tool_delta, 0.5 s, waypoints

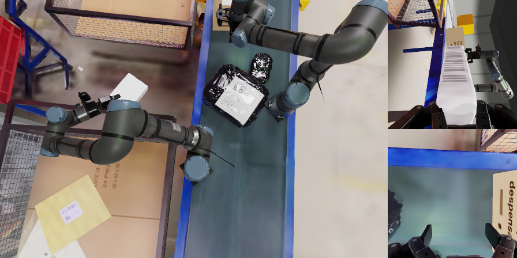R 207 1130 725, 0 100 0, 6 0 100, 88. L -391 1114 357, 87 13 48, 15 -99 1, 43. Camera 1662, 0 99 17, 100 0 0

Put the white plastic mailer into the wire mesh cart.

R500500500 L336491356512514495461
